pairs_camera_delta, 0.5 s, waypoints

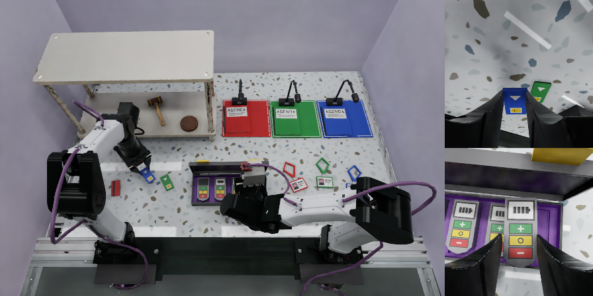R 83 125 950, -7 -51 86, 99 -11 2, 40. L -266 71 1008, -2 45 89, 78 -55 30, 29. Camera 964, -2 -49 -87

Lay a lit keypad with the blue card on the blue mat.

R: position x=-68 y=-4 z=-28 rotation rx=-1.3 ry=-10.6 rz=-14.2 grip=-40 | L: position x=+70 y=-25 z=-48 rotation rx=-1.4 ry=-7.9 rz=-11.5 grip=-29
